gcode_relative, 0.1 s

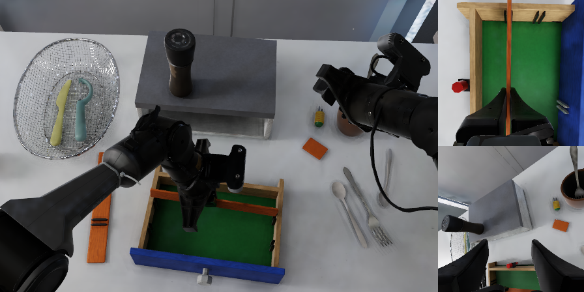R 424 -179 283, 65 34 -69, -20 -79 -58, 54. L 319 10 92, -3 -31 -95, -99 10 0, 5. Camera 5 7 861, 49 -1 -87, 2 -100 3

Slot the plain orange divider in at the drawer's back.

T1 G91 G1 X0.0 Y0.0 Z0.0 A0.0 B0.0 C0.0 S54.2
T2 G91 G1 X0.0 Y0.0 Z0.0 A0.0 B0.0 C0.0 S0.0
